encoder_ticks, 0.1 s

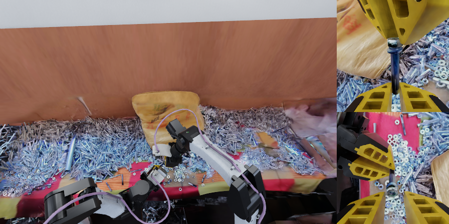R joints 39 112 101 -65 -21 -57, 296 3 473, -4 43 -90, 99 15 2, 22. L joints -57 96 21 61 -31 15, 280 41 421, 89 -40 -21, -45 -81 -38, 8. Camera -63 -19 1189, 69 3 -73, 6 -100 1
2487,3319,3200,1310,1806,1397,22,1401,3142,2291,2739,1690,2223,8

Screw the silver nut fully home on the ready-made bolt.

2488,3320,3202,1306,1787,1396,21,1401,3142,2291,2739,1690,2223,0
